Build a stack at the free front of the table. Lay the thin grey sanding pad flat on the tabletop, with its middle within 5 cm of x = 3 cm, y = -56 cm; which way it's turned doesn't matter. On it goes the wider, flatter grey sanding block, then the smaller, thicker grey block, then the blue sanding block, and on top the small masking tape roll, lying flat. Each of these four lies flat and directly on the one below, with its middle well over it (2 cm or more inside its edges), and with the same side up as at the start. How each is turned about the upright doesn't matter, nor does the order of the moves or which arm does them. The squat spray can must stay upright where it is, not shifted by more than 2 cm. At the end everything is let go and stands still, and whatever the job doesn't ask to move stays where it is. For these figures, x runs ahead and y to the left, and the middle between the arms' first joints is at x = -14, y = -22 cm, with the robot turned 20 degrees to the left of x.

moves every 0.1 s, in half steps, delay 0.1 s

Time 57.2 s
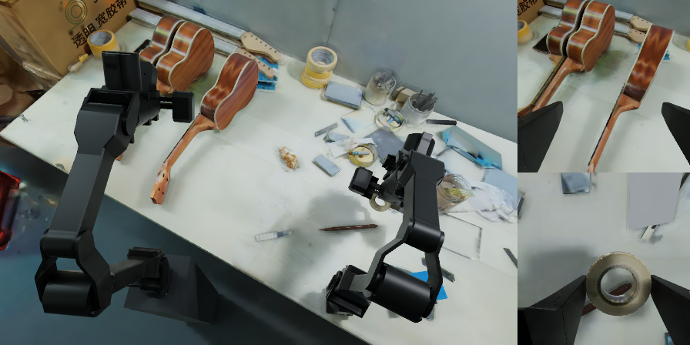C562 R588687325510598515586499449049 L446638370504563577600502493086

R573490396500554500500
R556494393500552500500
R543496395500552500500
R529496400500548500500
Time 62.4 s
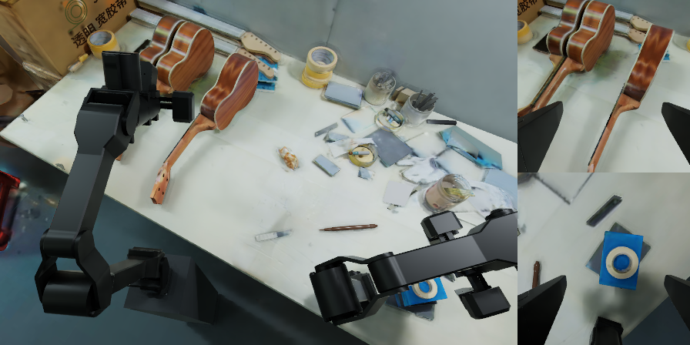C562 R601664282518598504528499404086 L446638370504563577600502493086

hold
hold
hold
hold
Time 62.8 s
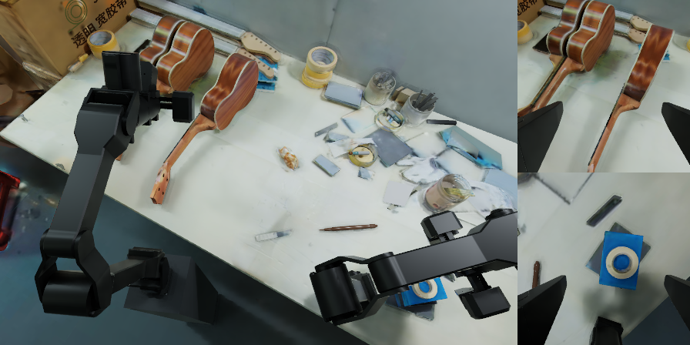C562 R601664282518598504528499404086 L446638370504563577600502493086

hold
hold
hold
hold
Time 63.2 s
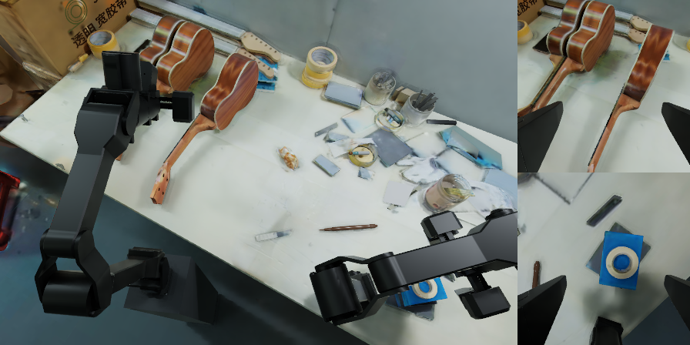C562 R601664282518598504528499404086 L446638370504563577600502493086

hold
hold
hold
hold
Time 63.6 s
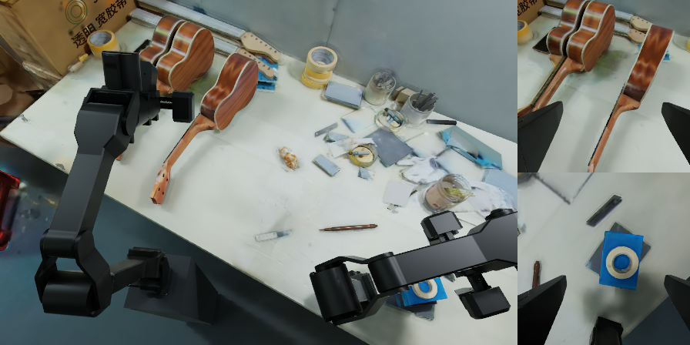C562 R601664282518598504528499404086 L446638370504563577600502493086

done
